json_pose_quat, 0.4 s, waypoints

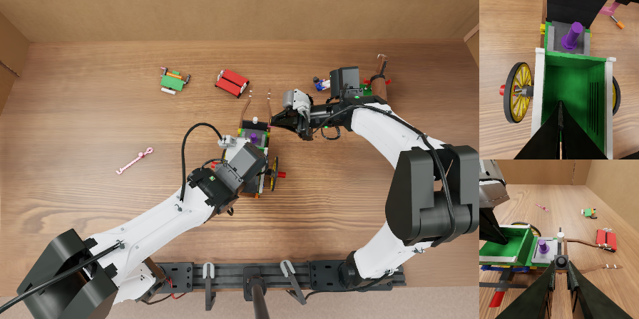R 385 -75 142, 14 87 -47, 99 -15 2, 17. L 261 15 101, 45 -22 -87, -12 -98 19, 0. Camera 59 26 791, 32 0 -95, -2 -100 0
{"right": {"position": [0.385, -0.075, 0.142], "rotation": [0.330, -0.647, -0.563, -0.393], "gripper": 0.017}, "left": {"position": [0.261, 0.015, 0.101], "rotation": [0.105, 0.965, -0.037, 0.235], "gripper": 0.000}}

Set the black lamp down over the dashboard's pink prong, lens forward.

{"right": {"position": [0.383, -0.080, 0.123], "rotation": [0.326, -0.662, -0.561, -0.376], "gripper": 0.000}, "left": {"position": [0.255, 0.023, 0.089], "rotation": [0.087, 0.971, -0.040, 0.221]}}
